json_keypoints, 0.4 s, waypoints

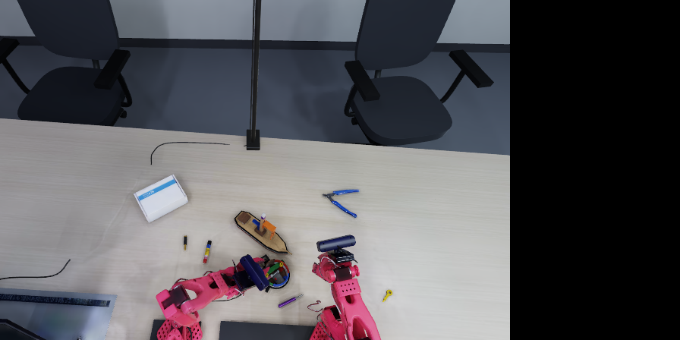R 153 -148 90, 45 10 -89, 78 -52 34, 15. L 159 -10 46, 49 -62 -61, -79 -61 -2, 18. Camera -105 24 878, 57 0 -82, 4 -100 3
{"right": {"points": [99.4, -160.9, 196.8, 139.7, -139.2, 84.5, 167.3, -157.7, 96.4]}, "left": {"points": [99.6, 64.8, 119.1, 143.7, -21.4, 45.9, 173.6, 1.4, 46.7]}}

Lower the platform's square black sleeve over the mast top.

{"right": {"points": [99.6, -160.5, 196.5, 140.1, -139.0, 84.2, 167.4, -157.2, 96.0]}, "left": {"points": [108.1, 57.0, 116.4, 152.0, -29.4, 43.2, 182.2, -6.3, 44.0]}}
